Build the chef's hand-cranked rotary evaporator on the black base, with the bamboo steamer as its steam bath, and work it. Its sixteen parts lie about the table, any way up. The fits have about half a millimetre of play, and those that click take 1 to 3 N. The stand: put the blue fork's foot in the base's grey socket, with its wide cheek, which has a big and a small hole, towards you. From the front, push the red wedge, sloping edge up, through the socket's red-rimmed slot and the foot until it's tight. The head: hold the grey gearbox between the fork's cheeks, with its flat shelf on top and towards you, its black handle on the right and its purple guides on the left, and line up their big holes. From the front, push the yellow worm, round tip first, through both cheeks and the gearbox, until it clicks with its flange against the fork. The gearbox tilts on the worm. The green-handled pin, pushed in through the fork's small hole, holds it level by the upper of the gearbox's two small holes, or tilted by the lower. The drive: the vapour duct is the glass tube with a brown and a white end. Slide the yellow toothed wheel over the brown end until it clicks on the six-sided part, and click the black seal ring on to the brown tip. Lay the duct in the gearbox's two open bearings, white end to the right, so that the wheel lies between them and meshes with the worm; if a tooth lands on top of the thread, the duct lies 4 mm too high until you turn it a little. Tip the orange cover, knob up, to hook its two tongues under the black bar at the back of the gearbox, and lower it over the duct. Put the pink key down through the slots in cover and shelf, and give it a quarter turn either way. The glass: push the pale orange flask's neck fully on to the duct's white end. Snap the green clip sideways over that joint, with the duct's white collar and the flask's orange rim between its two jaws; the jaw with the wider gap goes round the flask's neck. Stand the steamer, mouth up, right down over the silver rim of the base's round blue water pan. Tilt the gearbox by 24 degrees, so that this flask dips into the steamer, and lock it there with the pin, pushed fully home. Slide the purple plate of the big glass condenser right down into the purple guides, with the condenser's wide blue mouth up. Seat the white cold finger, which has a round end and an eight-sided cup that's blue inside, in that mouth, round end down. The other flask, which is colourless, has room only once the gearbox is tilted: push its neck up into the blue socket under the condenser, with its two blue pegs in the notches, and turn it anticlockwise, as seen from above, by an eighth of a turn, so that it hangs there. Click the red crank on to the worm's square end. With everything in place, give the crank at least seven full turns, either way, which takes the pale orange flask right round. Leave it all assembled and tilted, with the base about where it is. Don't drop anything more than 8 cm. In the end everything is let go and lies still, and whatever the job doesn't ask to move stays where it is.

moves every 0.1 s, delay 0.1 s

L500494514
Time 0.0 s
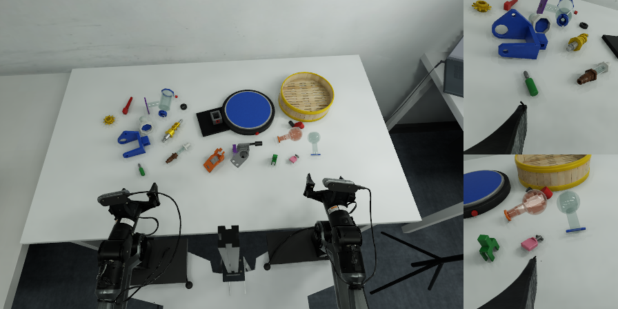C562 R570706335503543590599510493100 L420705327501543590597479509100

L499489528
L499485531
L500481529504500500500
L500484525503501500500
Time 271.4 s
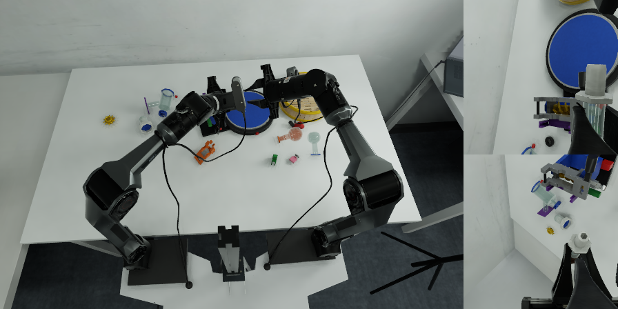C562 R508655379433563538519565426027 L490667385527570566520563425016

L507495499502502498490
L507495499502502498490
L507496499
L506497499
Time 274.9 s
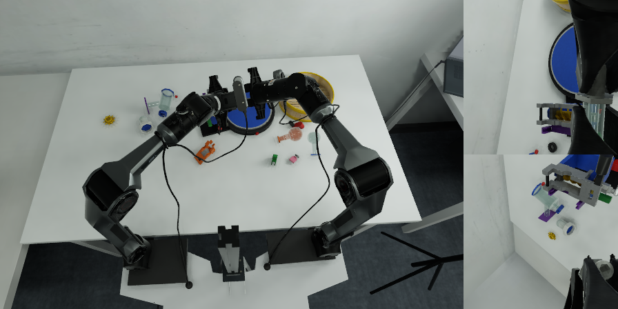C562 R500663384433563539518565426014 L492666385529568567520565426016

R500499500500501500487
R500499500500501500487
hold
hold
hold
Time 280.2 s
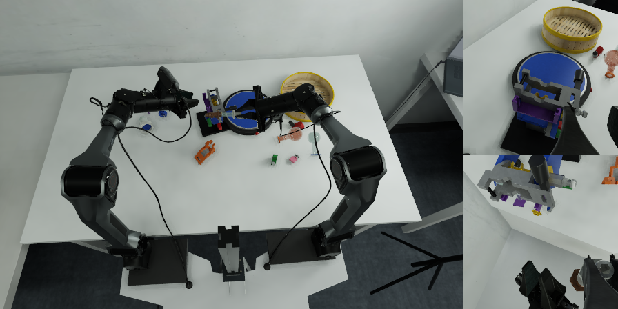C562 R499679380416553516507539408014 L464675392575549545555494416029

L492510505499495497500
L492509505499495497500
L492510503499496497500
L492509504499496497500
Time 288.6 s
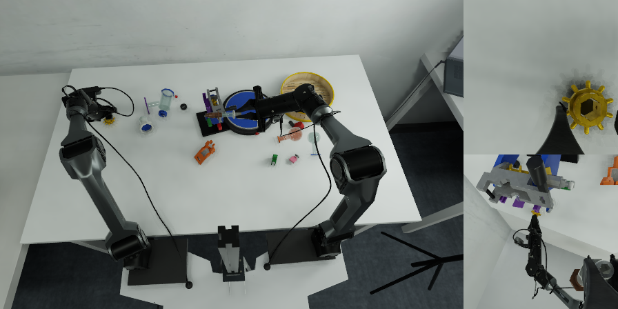C562 R500680380417553515507538408014 L365726410493593536598500517041

L504509508
L504508508
L504506507
L504504506
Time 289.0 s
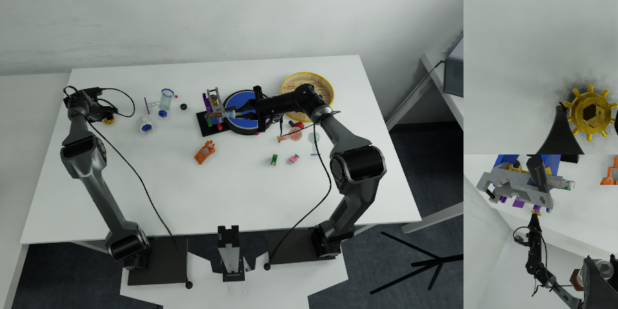C562 R500680380417553515507538408014 L365728411494593536598500517041

L504503506
L504503506
L504503506
L503502504
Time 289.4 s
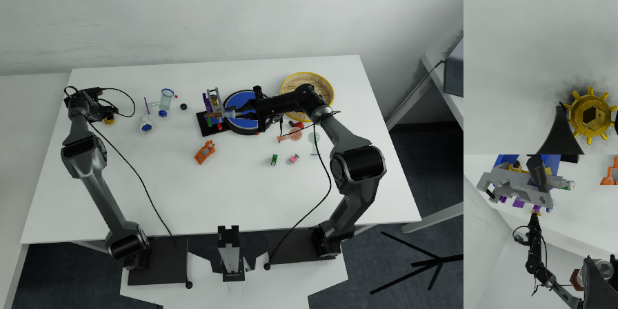C562 R500680380417553515507538408014 L365728412494593536598500517041

L502501502
hold
hold
hold
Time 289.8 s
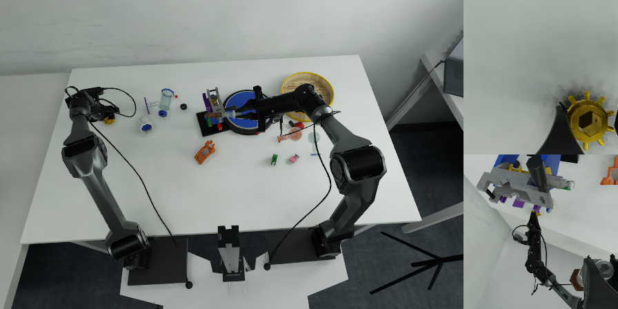C562 R500680380417553515507538408014 L366728413494593537599499517041

hold
L500501500500500500473
L500501500500500500473
L500500500500500500484
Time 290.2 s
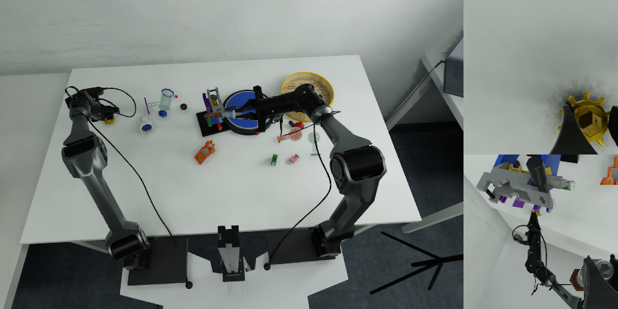C562 R500680380417553515507538408014 L366728413494592538599500517029

L500501499500500500488
L500501499500500500488
L500501499500500500488
L500496499
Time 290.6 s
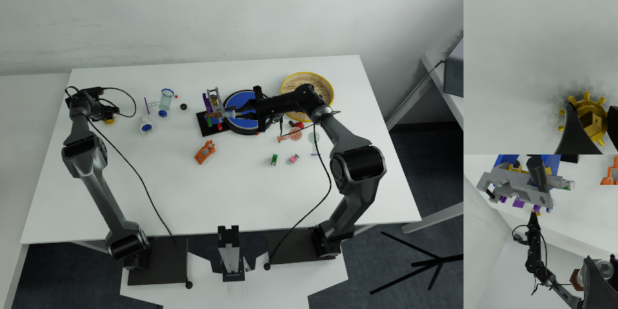C562 R500680380417553515507538408014 L366728413494592538599500517027

L500492499
L501483499
L501473499
L500475499
L499481499
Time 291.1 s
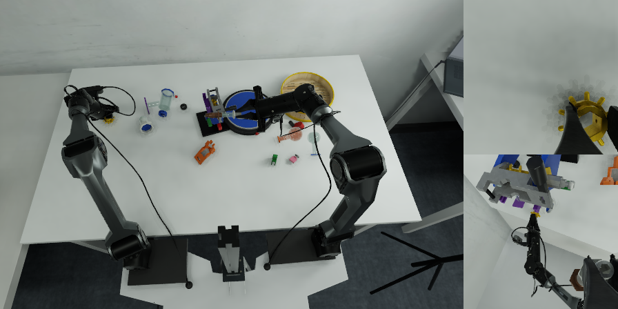C562 R500680380417553515507538408014 L366724413495593537599499516027

L499489499
L499493499
L499493499
L498493499
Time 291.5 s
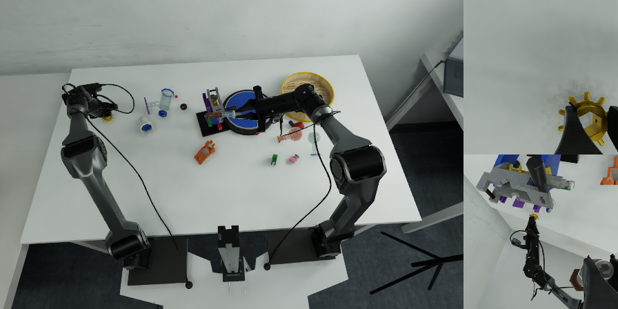C562 R500680380417553515507538408014 L366723413495593538599499516027

L499494499
L499495500
L499497500
hold
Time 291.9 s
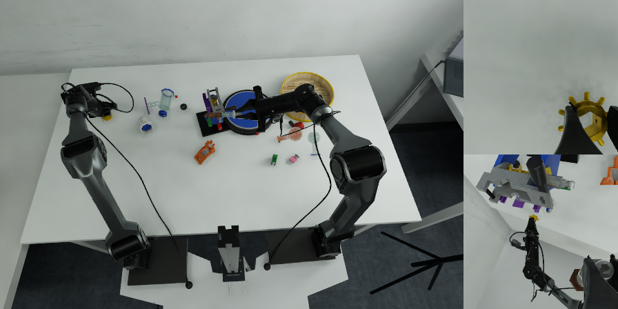C562 R500680380417553515507538408014 L366722413494592538599499517027

hold
hold
L512497499500499496490
L525495498501498492490
L538492497501497487490
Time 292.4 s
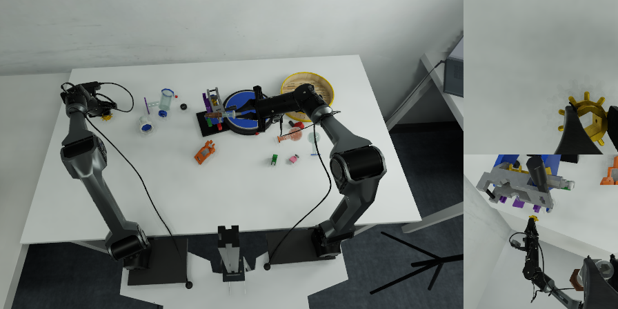C562 R500680380417553515507538408014 L368720413495592538598498518027

L546492496501496484490
L547493495501496483490
L547492493500496483490
L547492492499496483490
